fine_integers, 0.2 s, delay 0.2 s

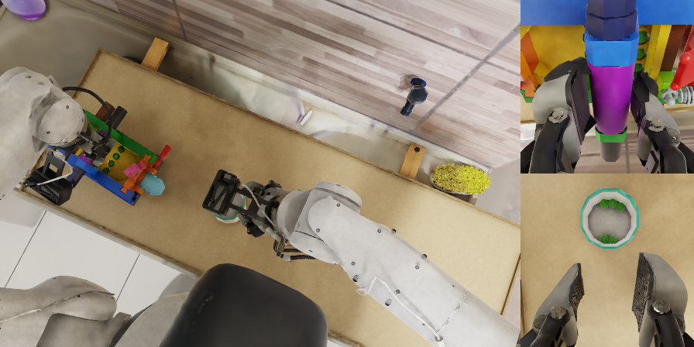R 295 74 185, 0 55 -84, 100 1 1, 39. L 281 390 170, 1 0 -100, 14 99 0, 29. Camera 189 1 1060, 19 8 -98, 40 -91 0
29525,7420,18514,-18831,-19087,-5725,3949,28144,38961,16992,2251,31188,51,2881

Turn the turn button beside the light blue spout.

29524,7420,18515,-18828,-19086,-5714,4000,27888,39129,16596,2106,31193,54,26
